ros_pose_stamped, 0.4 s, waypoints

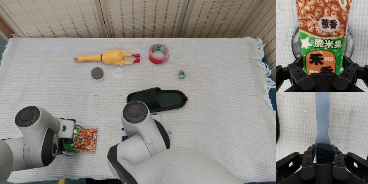R 392 -22 69, -1 -3 -100, -98 -18 1, 32. L 375 301 33, 0 1 -100, -100 -6 0, 79. Camera 224 -29 893, 42 2 -91, 6 -100 0
right_pose: {position: {x: 0.3922, y: -0.0218, z: 0.0689}, orientation: {x: 0.768, y: -0.640, z: 0.008, w: 0.014}}
right_gripper: {position: 0.0323}
left_pose: {position: {x: 0.3753, y: 0.3010, z: 0.0327}, orientation: {x: -0.727, y: 0.687, z: 0.004, w: 0.004}}
left_gripper: {position: 0.0788}

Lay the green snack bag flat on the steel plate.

right_pose: {position: {x: 0.3946, y: -0.0233, z: 0.0678}, orientation: {x: 0.769, y: -0.639, z: 0.013, w: 0.013}}
right_gripper: {position: 0.0002}
left_pose: {position: {x: 0.3742, y: 0.2995, z: 0.0338}, orientation: {x: -0.726, y: 0.688, z: 0.000, w: 0.001}}
left_gripper: {position: 0.0676}
